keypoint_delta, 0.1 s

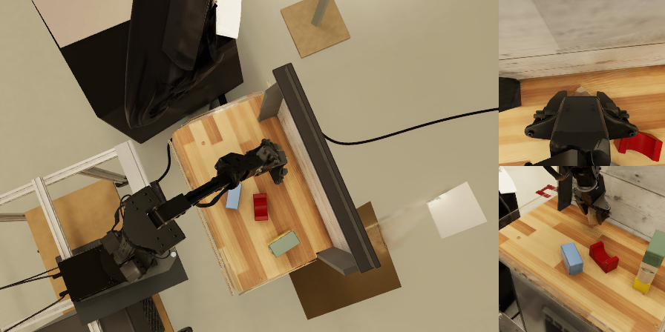R 64 1177 112, 36 93 11, 29 0 -96, 40. Camera 1220, 0 100 9, 100 0 0

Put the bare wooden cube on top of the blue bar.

R472484476504500483494500527
